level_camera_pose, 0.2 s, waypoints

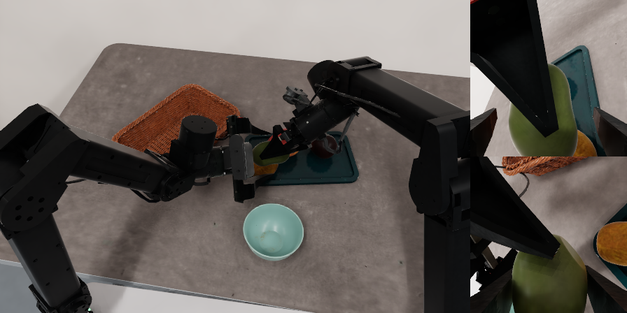R 75 591 485, -71 69 -12, 48 61 63, 56. L 65 591 482, 84 35 42, 8 69 -72, 81. Camera 722, 0 78 63, 100 0 0
R519648371429569488548561563056 L516648371584535542508569428081

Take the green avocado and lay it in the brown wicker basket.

R519648371429569488548561563016 L517648371584535542508569428040
